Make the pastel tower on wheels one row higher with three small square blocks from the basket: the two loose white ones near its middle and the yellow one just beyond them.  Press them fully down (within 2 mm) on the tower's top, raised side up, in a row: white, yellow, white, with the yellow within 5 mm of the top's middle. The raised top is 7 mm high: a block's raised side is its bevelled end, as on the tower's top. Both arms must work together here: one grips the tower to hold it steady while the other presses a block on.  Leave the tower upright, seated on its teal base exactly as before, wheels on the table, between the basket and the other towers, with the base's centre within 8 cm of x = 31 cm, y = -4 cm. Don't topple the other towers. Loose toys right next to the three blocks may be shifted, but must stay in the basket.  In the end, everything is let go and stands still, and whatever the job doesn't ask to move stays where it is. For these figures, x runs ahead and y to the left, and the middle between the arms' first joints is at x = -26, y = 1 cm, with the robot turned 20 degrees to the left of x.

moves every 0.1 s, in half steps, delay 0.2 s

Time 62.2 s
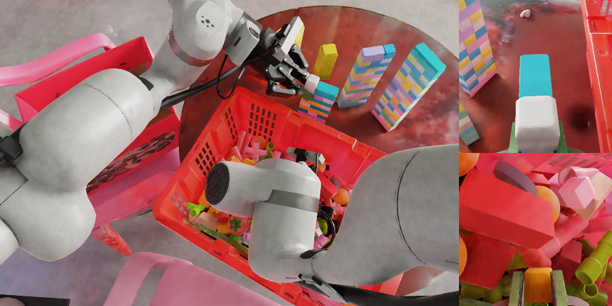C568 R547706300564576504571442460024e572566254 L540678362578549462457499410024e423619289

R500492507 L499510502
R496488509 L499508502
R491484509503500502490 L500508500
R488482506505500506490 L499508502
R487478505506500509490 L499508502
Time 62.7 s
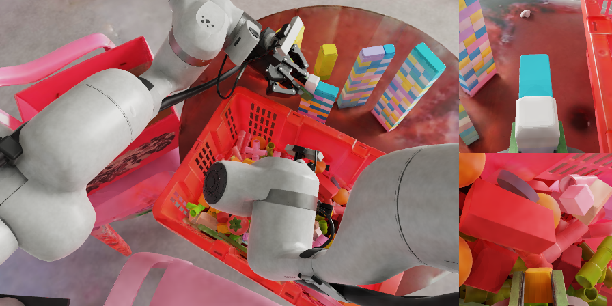C568 R546705302565576505571442460024e572566254 L540678362578549462457499410024e423619289

R486476502506500512490 L499508502
R488484499505500511490 L499508502
R492492494501500508490 L499508502
R498502489500500507490 L499508502
R501508486498500506490 L499508502
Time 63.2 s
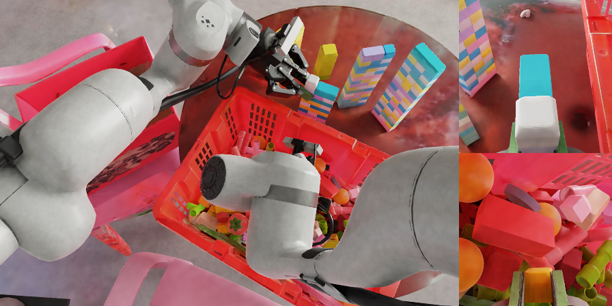C568 R544700305563578508573446458024e573565252 L540678362578549462457499410024e423619289

R501508486498500506490 L499508502
R499508487498500506490 L499508502
R498508486498500506490 L499508502
R499508487498500506490 L499508502
R499508487498500506490 L499508502
R499508487498500506490 L499508502
R499508487498500506490 L499508502
R499506487498500506490 L499510502
R499504487 L499508502
R500502490 L499508502
R499500492 L499508502
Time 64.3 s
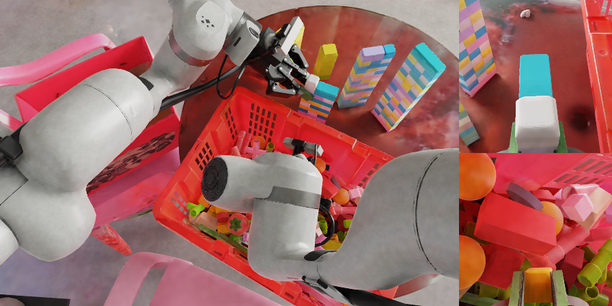C568 R544701304561578509574447458024e574564251 L540678361578549462457499410024e423619289

R499502492 L499508502
R499502492 L499508502
R499502492 L499508502
R500502493 L499508502
R500502493 L499508502
R500500493 L499508502
R499500494 L499508502
R499500494 L499508502
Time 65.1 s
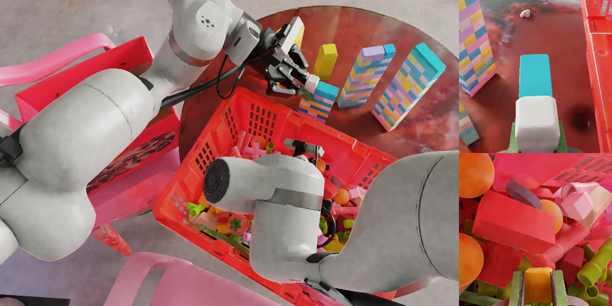C568 R544701304561579509574447458024e574564250 L540678361578549462457499410024e423619289

R499500494 L499508502
R499502494 L499508502
R503470500505510504490 L499508502
R507438507510518503490 L499508502
R520396517520528502490 L499508502
R533362526526538501490 L499508502
R556352535528544505490 L499508502
R574356541529548508490 L499508502
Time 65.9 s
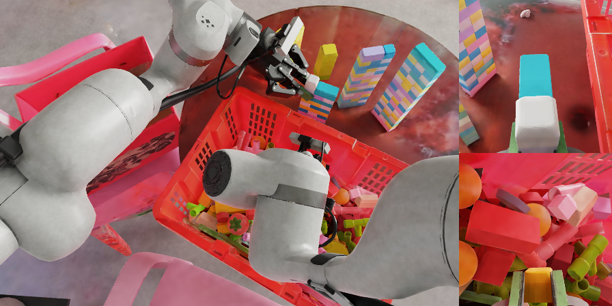C568 R544693305560580508571451449024e578561246 L540678361578549462457499410024e423619289

R587388540522544511490 L499508502
R593422535517538510490 L499508502
R595448529513532509490 L499508502
R573470515508524506490 L499508502
R572484517506522509490 L499508502
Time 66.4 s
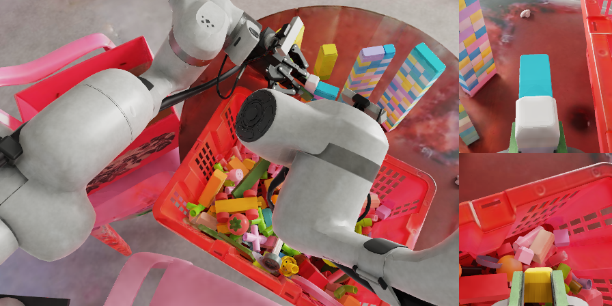C568 R557670314557582506558465426024e589556233 L540678361578549462457499410024e423619289

R574492521506520512490 L499508502
R583496528505520513490 L499508502
R571498524503516512490 L499508502
R573496525503514512490 L499508502
R575496526503514512490 L499508502
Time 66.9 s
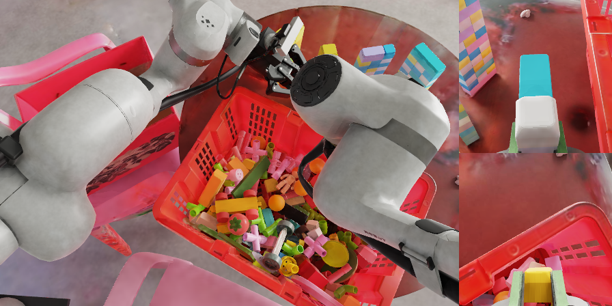C568 R571667318553585503549472417024e595555227 L540678361578549462457499410024e423619289

R584498531503514512490 L499508502
R570498526502512511490 L499508502
R573498528502512511490 L499508502
R577498530503512512490 L499508502
R586498535503514512490 L499508502
